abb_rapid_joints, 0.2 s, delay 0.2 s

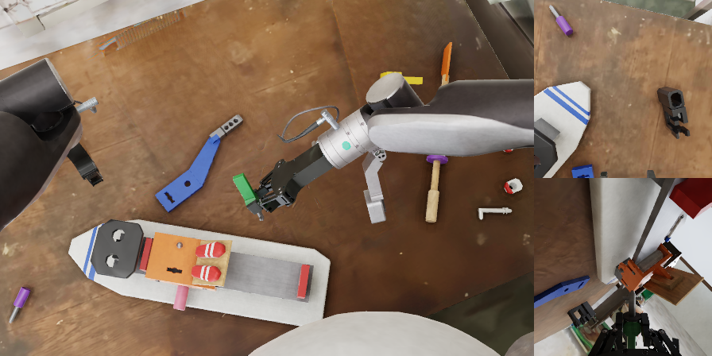R joints 93 59 -126 -100 -82 -17 -38, 350 -75 137, -2 87 -49, -70 34 63, 21. L joints -106 14 130 -63 129 -40 55, 523 140 142, 5 5 -100, 99 11 5, 48. Camera 154 5 979, 25 -12 -96, -44 -90 0
T_ROB_R: MoveAbsJ [92.6,59.4,-126.0,-99.8,-82.0,-16.7,-37.7], vmax, fine, tool0;
T_ROB_R: g_MoveTo 20.6;
T_ROB_L: MoveAbsJ [-106.1,13.6,130.0,-63.2,128.9,-40.2,55.2], vmax, fine, tool0;
T_ROB_L: g_MoveTo 48.3;

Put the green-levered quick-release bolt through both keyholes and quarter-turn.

T_ROB_R: MoveAbsJ [93.1,55.9,-125.8,-95.0,-93.2,-8.9,-48.5], vmax, fine, tool0;
T_ROB_R: g_MoveTo 0.0;
T_ROB_L: MoveAbsJ [-107.7,13.8,127.8,-66.2,126.2,-41.7,57.4], vmax, fine, tool0;
T_ROB_L: g_MoveTo 29.8;
